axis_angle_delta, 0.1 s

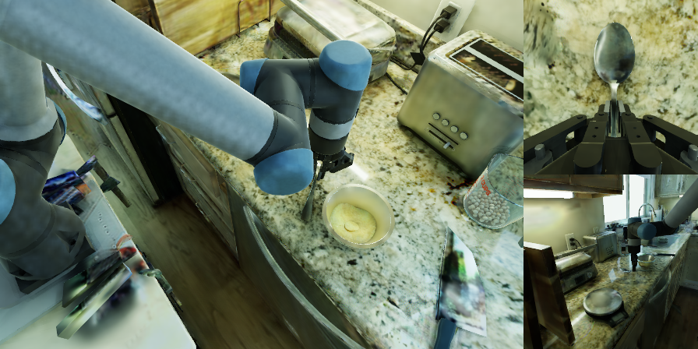R 530 -232 29, 0 0 -100, 56 -83 0, 7. Camera 185 -464 620, 35 43 -83, 78 -63 0

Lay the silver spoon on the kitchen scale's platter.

position: 0.1 -0.2 5.1; rotation: -0.59 -0.81 0.07 0.4; gripper: 0.0
